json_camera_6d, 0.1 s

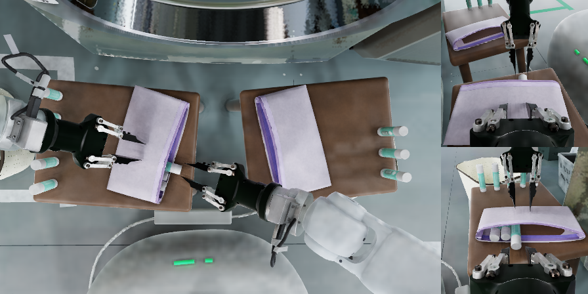R -65 49 689, -83 -25 49, 28 -96 -2, 26. L -157 8 661, 63 17 75, -28 96 1, 30. Camera 956, 6 3 -100
{"right": {"position": [-0.065, 0.049, 0.689], "rotation": [-0.477, -0.126, -0.870, 0.282, -0.959, -0.016], "gripper": 0.026}, "left": {"position": [-0.157, 0.008, 0.661], "rotation": [0.721, 0.222, -0.656, -0.282, 0.959, 0.015], "gripper": 0.030}}

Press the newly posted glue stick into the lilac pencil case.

{"right": {"position": [-0.066, 0.050, 0.689], "rotation": [-0.477, -0.126, -0.870, 0.282, -0.959, -0.016], "gripper": 0.007}, "left": {"position": [-0.157, 0.008, 0.661], "rotation": [0.720, 0.223, -0.657, -0.283, 0.959, 0.015], "gripper": 0.030}}
